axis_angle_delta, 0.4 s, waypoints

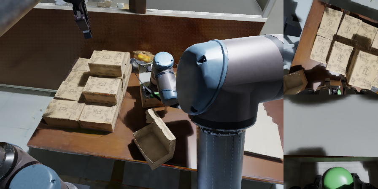R 550 34 14, 26 10 -96, 28 -96 -3, 57. L 435 261 423, 2 -6 -100, 94 33 0, 20. Camera -117 -10 764, 66 11 -74, 15 -99 -1

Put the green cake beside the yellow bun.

right position: 0.0 0.0 0.3; rotation: -0.30 -0.62 0.72 0.1; gripper: 5.7
left position: 0.0 0.0 0.0; gripper: 2.0
